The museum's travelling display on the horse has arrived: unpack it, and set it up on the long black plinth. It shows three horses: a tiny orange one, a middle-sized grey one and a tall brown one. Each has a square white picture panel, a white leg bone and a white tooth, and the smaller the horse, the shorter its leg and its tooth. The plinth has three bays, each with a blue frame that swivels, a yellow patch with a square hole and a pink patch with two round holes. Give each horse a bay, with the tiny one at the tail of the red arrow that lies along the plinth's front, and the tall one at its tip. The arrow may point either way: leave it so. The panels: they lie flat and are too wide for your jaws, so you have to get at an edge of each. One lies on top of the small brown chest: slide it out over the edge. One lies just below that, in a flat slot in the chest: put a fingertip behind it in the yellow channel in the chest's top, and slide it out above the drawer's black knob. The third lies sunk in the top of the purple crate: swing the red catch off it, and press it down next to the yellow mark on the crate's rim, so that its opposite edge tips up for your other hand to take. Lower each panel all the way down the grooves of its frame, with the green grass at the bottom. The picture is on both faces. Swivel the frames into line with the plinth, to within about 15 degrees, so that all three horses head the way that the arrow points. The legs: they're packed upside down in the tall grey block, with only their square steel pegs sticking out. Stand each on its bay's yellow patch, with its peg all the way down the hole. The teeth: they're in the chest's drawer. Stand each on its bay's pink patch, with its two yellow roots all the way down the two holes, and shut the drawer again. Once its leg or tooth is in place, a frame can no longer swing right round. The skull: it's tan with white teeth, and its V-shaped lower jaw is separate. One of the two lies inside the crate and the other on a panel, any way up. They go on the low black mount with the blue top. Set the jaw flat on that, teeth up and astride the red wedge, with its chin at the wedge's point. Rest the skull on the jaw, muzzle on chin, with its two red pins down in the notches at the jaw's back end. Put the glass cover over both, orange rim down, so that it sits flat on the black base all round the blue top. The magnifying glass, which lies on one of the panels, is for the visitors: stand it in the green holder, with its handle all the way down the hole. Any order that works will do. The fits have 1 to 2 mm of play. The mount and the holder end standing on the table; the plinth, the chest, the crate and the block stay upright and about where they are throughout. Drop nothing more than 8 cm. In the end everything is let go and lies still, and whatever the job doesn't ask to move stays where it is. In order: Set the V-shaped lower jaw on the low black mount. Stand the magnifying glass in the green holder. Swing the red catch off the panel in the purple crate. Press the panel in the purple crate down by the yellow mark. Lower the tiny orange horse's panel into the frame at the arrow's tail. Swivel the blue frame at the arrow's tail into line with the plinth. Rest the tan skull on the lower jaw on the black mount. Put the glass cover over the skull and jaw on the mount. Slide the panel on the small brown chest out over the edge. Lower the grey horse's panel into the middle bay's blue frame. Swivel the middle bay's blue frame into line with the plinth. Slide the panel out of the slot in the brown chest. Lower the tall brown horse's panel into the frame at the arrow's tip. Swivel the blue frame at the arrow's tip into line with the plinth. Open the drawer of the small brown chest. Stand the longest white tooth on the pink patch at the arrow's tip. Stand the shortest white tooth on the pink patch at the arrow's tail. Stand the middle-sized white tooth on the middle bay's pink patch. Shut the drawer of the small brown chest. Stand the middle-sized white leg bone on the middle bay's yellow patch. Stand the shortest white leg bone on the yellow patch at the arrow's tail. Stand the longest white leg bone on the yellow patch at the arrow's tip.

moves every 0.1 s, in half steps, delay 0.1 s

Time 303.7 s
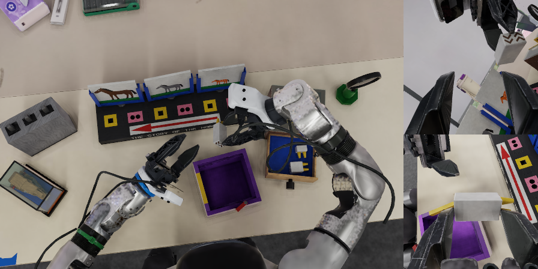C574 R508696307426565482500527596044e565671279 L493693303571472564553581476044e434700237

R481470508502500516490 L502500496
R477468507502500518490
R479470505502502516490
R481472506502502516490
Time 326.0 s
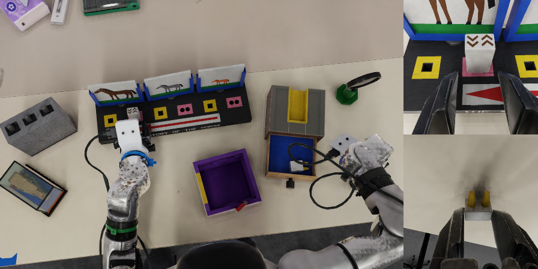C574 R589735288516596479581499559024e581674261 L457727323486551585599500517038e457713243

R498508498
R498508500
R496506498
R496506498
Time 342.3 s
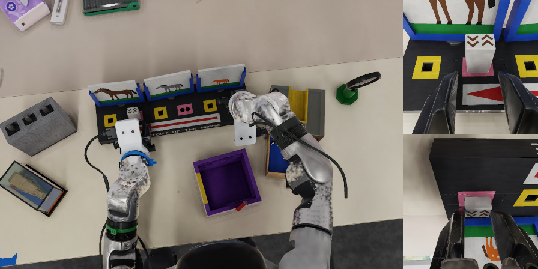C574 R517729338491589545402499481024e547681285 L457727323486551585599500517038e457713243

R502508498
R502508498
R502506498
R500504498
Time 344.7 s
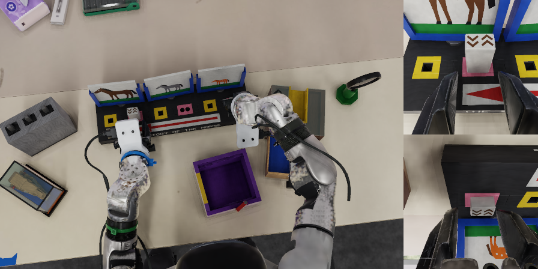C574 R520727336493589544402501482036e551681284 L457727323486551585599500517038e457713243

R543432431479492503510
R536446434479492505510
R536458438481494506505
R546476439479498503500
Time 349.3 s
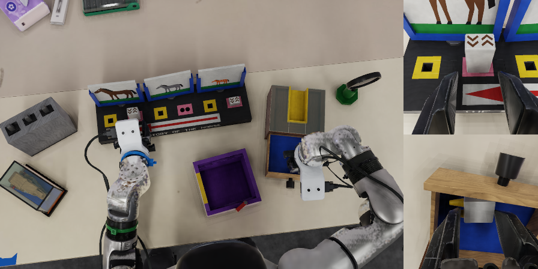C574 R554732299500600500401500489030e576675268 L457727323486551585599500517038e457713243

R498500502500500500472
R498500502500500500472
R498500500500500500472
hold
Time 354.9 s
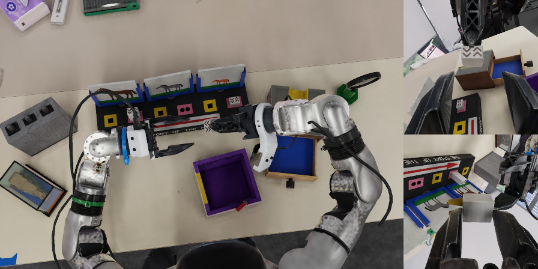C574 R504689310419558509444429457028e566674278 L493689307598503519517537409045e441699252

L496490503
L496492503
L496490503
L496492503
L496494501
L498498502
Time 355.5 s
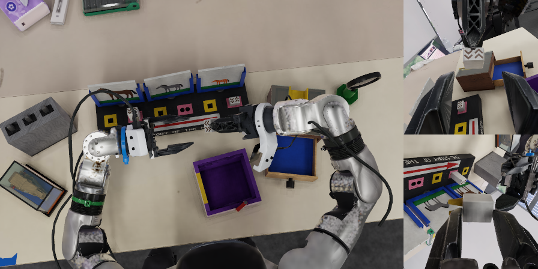C574 R504689310419558509444429457028e566674278 L493688307598502519517537409045e441699253

hold
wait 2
L517500506
L531500510
L539504513
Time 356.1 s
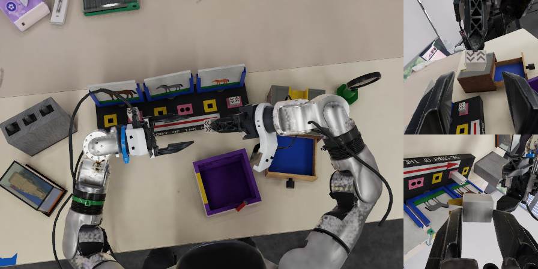C574 R504689310419558509444429457028e566674278 L494687307598500519518538409045e442699253

L531508510
L525506507
L522506505
L522506503
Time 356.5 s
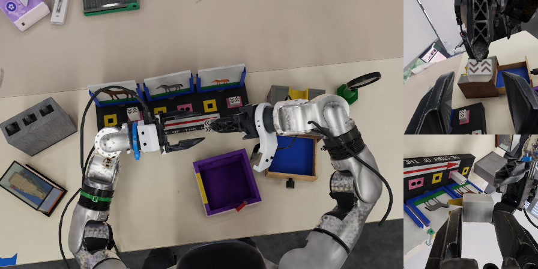C574 R504689310419558509444429457028e566674278 L499687309598500519518537409045e444700255

L522506503
L522504503
L522504503
L518504502
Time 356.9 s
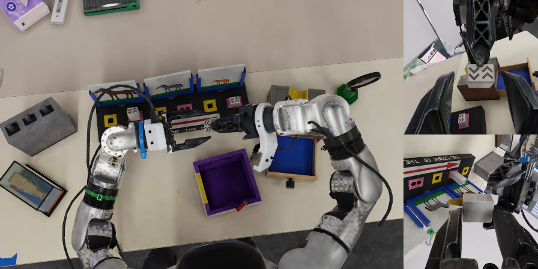C574 R504689310419558509444429457028e566674278 L502688310598500519518537409045e445700256

L512504499
L506504499
L506502499500502504460
L504504499500502504460
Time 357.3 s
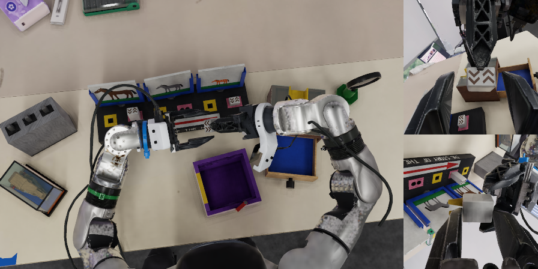C574 R504689310419558509444429457028e566674278 L503688310598500519518537409038e446700257

L504504499500502502469
L502502500502500502476
L502502500502500502476
L502502500500500502476
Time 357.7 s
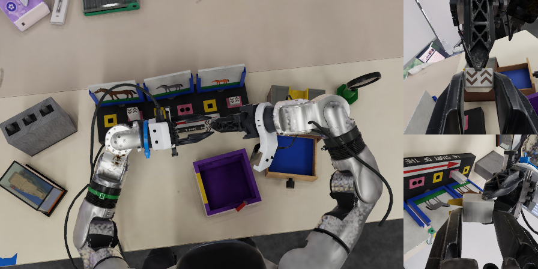C574 R504689310419558509444429457028e566674278 L503688310598501519517537409025e446700257

hold
hold
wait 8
Le480480501
Le461458505
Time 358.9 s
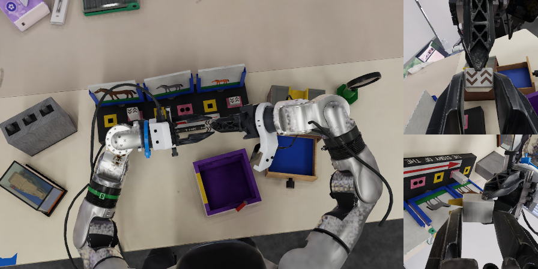C574 R504689310420559509443430457028e566674278 L503688310598503519516538409025e445699258

Le455440508
L502502498497500494490e467450508
R496498498
R496498498
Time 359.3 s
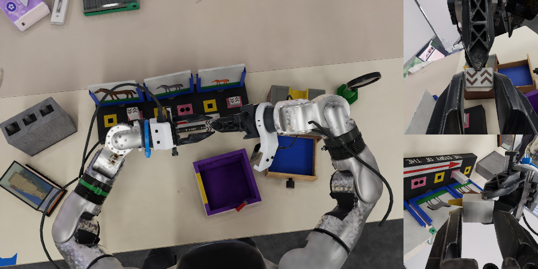C574 R504690310420559510443430457028e566674278 L504688310598503519516539409025e439691259

R496496500 L496498500
R496496500 L496496500
R496494500 L496496501
R496494500 L496496501
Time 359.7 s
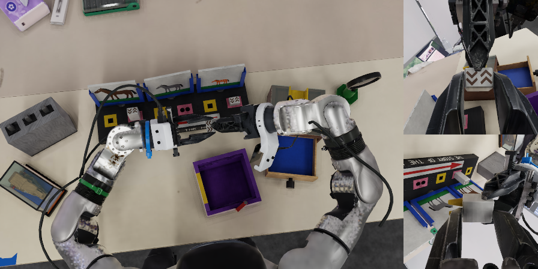C574 R504690310420560509443430457028e566674278 L504689310598502519517537409025e439691259

R496496500 L496496501
R496496500 L496498501
R498496500 L496496501
L498498502
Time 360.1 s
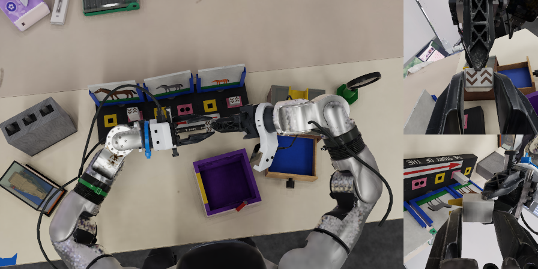C574 R504690310420559509443430457028e566674278 L504689310598502519517537409025e438690259

hold
hold
hold
R500498500500500500516
R500500500500500500516
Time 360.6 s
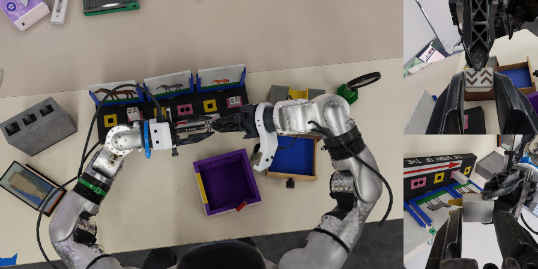C574 R504690310420559509444429457028e566674278 L503688310598502519517537409025e438690259

R500500498500500498514
R506506503
R506506503
R506508503
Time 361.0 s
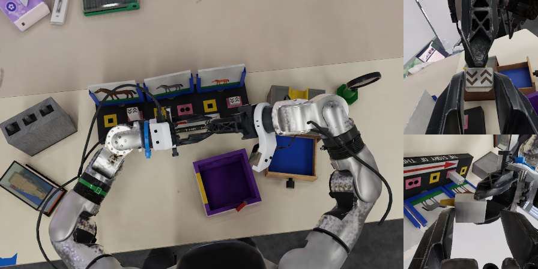C574 R503688309419558508445429456043e566674279 L503688310598502519517537409025e438690259

R506506503
R519500492
R532494484
R538502483487508504500 L497506512492486501490
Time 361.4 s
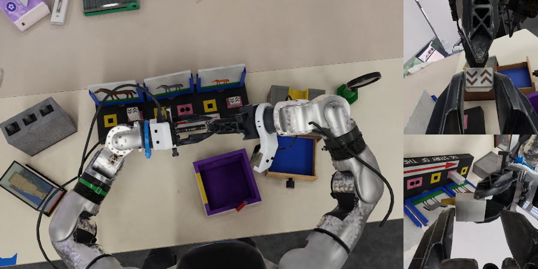C574 R504688309419558509445429456043e567673278 L504689310598502519517537409025e438690259

R536516486474516513500 L497514524482474500490
R531520492467520520460 L496522532474466499490
R527516495469522522460 L494524533472462499490
R524514499469522522470 L490526531472460501490
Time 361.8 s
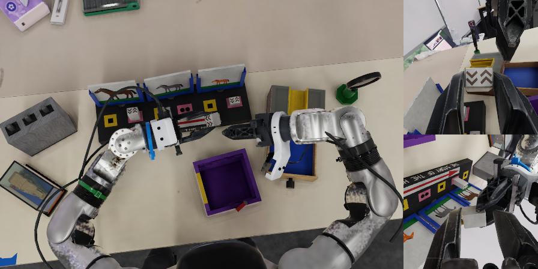C574 R510690306415552507448419473020e573675272 L503691314594505533530528409025e437690258

R526514499469524522490 L490528529472462501490
R526516499471524523500 L490528529472462499490
R528518499471524523500 L488528529474460499490
R526516499473524523500 L489528525474460501490
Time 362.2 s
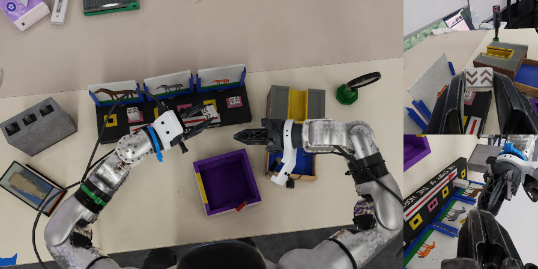C574 R514694304409541510458409496000e577678266 L502695320584511553551514415025e437690257

R528516499473524523500 L489528523476460501490
R527518497473524523500 L489526523476460501490
R527518495473524523500 L487524523476460501490
R529518496473526523500 L485524520475460503490
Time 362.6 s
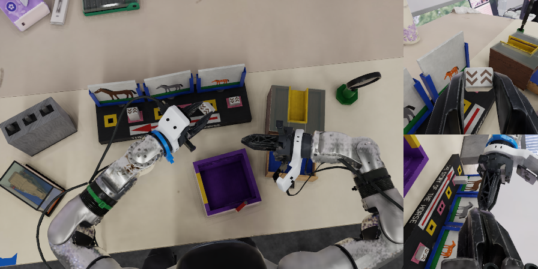C574 R518697304406530516473405518000e580680260 L500700324569521569570502429025e438691258

R529518496475526523500 L484522518477460503490
R527518495475526523500 L484522516477460503490
R527518493475526523500 L480522514477460505490
R529520492475526523500 L480522512479460505490
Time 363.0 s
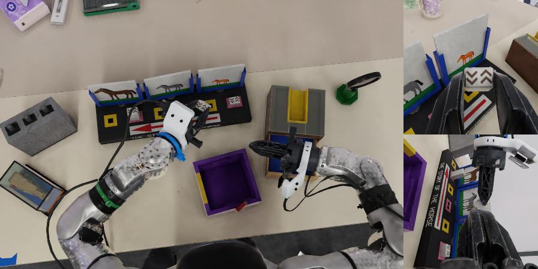C574 R522701302406518528493407537000e583681253 L498705327551533579585495448025e442693260

R529520492475526523500 L478522511479460507490
R529520492475526521500 L478522511479458507490
R528520489475526521500 L474524511477458507490
R528522487475528521500e507506461 L475526509477458507490
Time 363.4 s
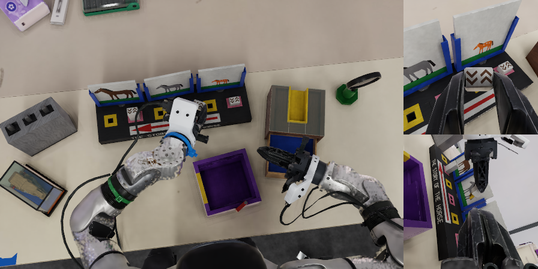C574 R527704301409509541514415551000e584682247 L495708328530545584595493470025e447694263

R528522485475528521500e505506458 L472526511477458507490
R528520485477528521500 L474530513477458507490
R528518485477528521500 L470534516479456507490
R527522481475528521500 L463544524481456510490
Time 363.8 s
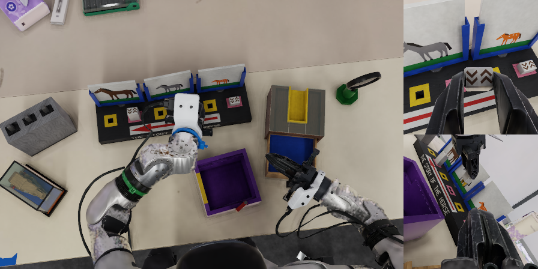C574 R532707299417504556536427558000e585683241 L492713330507557582600495495025e454695267

R527522481475528521500 L454552531485456510490
R527522479475528521500 L463546524491470509490
R527522477475528521500 L476536515497484508490
R527524475473528519500 L491516507501496504490
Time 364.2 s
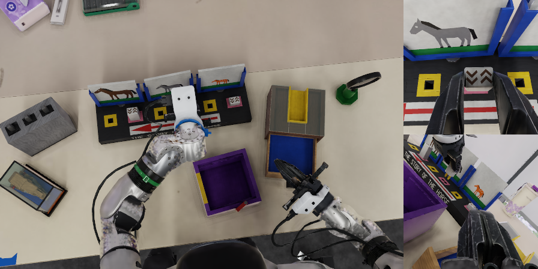C574 R537710297429501570556441558000e585682235 L487721334488565575599499516025e459695269

R525524475473528519500 L498508504
R525524475473528519500
R525522475475530519500
R526524473473530519500
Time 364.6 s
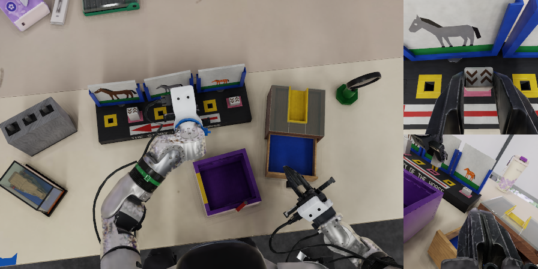C574 R543713294443504582574457552000e586681230 L486722334488565575599499517025e460696269

R524526471473528521500
R524526471473528521500
R522530470473530521500
R520532470471530519500e494498467
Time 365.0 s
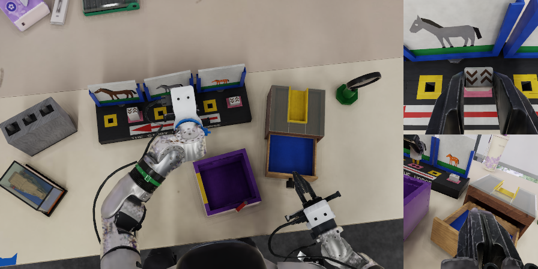C574 R548715292460508591588474540000e585680226 L486723334487565575599500517025e460696269

R520534472471528519500
R521542474470528516500
R521544478470524512500
R511540475475516509500
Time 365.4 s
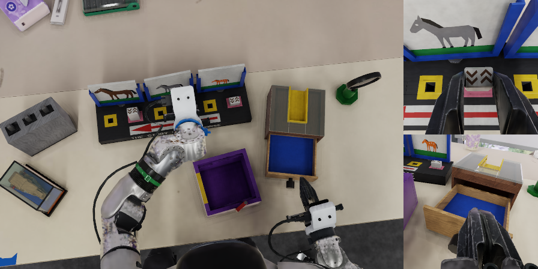C574 R553720290477518596596489525000e584681222 L486723334487564575599500517025e460696269

R509536479479512505500
R506534483481508504500
R504534484481508504500
R502528484484506502500
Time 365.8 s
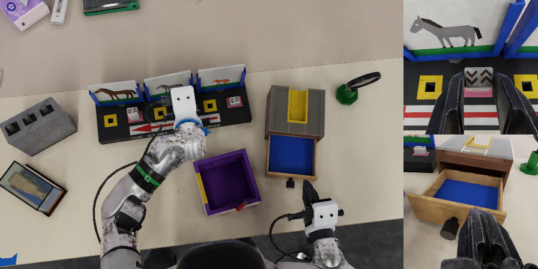C574 R556725289486526595599495516000e584682221 L486723334487564575599500517025e460696269

R500526484486504502500
R500526484488504502500
R498522486488502502500
R498520486490500501500
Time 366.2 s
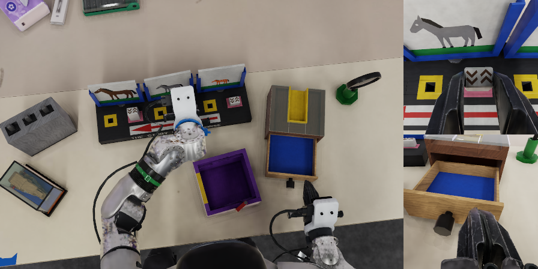C574 R557727290491531595599498510000e583682222 L486723334487564575599500517025e460696269

R496518487492496499500
R492512487494496499500
R492512485494496497500
R492510483494496499500
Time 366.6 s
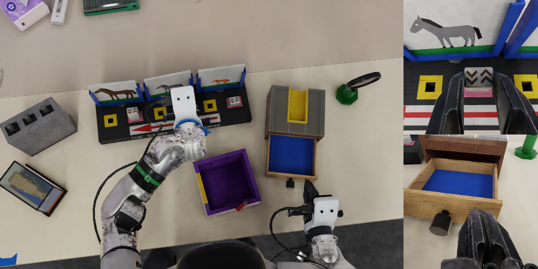C574 R558729290492532594600498509000e583683222 L486723334487564575599500517025e460696269

R492508485496496500500
R492508485496494500500
R490508485496494500500
R492506487
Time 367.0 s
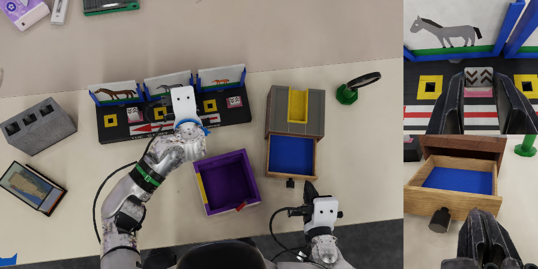C574 R558729289492534594600498509000e583683222 L486723334487564575599500517025e460696269

R495504491
R497502496
hold
hold
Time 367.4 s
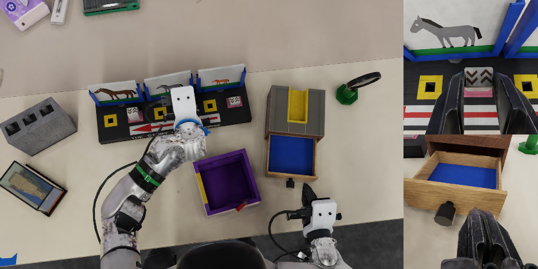C574 R557730288491534593599498511000e583683221 L486723334487564575599500517025e460696269

hold
L500504498
L502508496496500500490
L502508498
L502508498
L506506499
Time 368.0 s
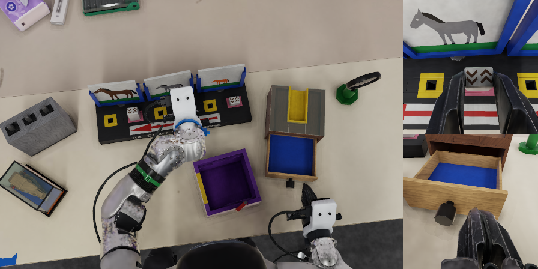C574 R557730288490534593599498511000e583683221 L485724334486565574598501518025e460696269

L506506499
L504508500
L504508500
L504508500
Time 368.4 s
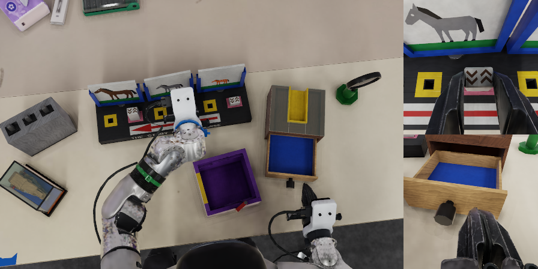C574 R557730288490534593599498511000e583683221 L486725334487566574598500517025e460696268

L504510500
L502510500
L502510498
L502510498
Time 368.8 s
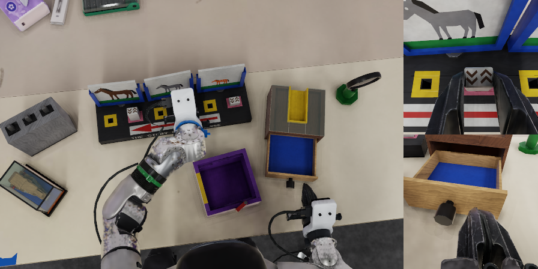C574 R557730288490534593599498511000e583683221 L486727334487566574599500517025e460697268

L502510500
L502508500
L502506500
hold
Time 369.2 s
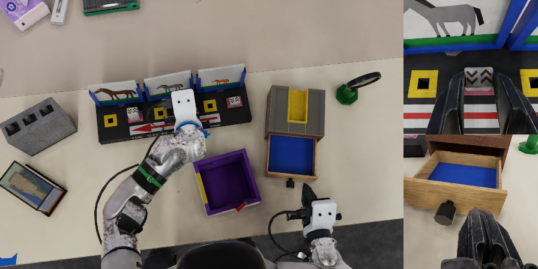C574 R557730288490534593599498511000e583683221 L486728334487566574599500517025e460697268

hold
hold
hold
L500504498
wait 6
L500502498500500500514
L500502498500500500514
L500502498500500500512
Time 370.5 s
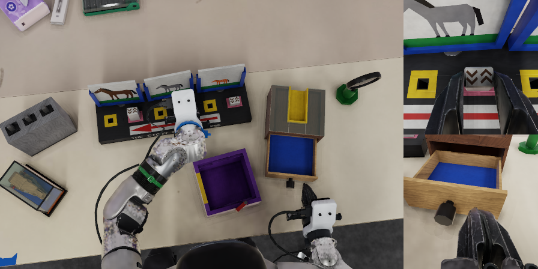C574 R557730288490534593599498511000e583683221 L486728334487566574598500517031e461697268

L502494502
L502492502
L502494502
L502494502
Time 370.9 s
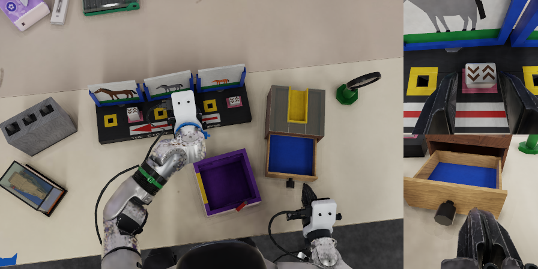C574 R557730288490534593599498511000e583683221 L486729334487566574599500517038e460697268

R503500523 L502472500
R504498545 L502448498
R509500556 L481438488502498500500
R510500552 L459442477502494500500
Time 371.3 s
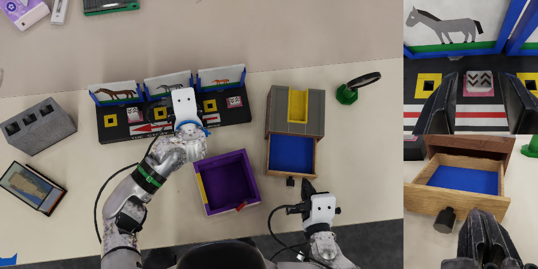C574 R556730292490534593599498512000e584684224 L485723334486564575598501518038e459696268

R510500546 L449448473504492500500
R510500546 L443460473506490501493
R510498546 L434472476506490501493
R510498546 L428478479508488501500
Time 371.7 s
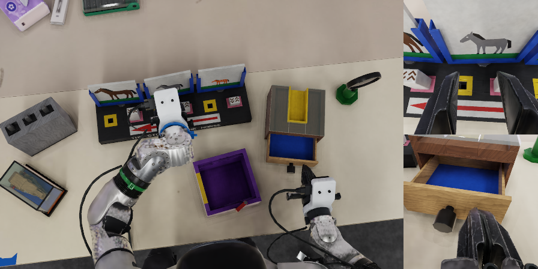C574 R557730300489535593599498512000e584686228 L475715330480561577597502523034e452695266

R510498546 L428478481510490501500
R510496550 L424480482510488499500
R510496548 L423482484510488499500
R509496541 L425482485512488499500
